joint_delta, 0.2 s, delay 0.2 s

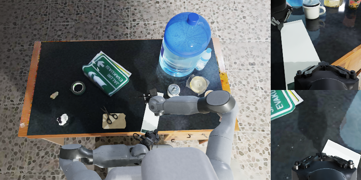R joints 19 67 -97 86 129 -3 39, 545 -47 9, 45 12 -88, 25 -97 0, 0. L joints 32 -61 64 -103 -59 15 -52, 325 -98 7, 61 -43 -67, -57 -82 0, 0. Camera 71 51 1381, 36 -1 -93, -3 -100 0

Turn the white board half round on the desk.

R494494509488522515520500 L509570514477540440524500
